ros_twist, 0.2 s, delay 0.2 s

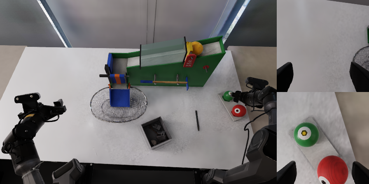R 372 -481 120, 37 -13 -92, -26 -96 3, 76. L 243 391 266, 75 17 -64, 22 -97 0, 81. Camera 3 0 875, 46 5 -89, 6 -100 -2

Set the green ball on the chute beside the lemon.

right_twist: {linear: {x: 0.041, y: 0.012, z: -0.031}, angular: {x: 0.04, y: 0.06, z: 0.29}}
right_gripper: {position: 0.076}
left_twist: {linear: {x: 0.000, y: 0.000, z: 0.000}, angular: {x: 0.00, y: 0.00, z: 0.00}}
left_gripper: {position: 0.081}
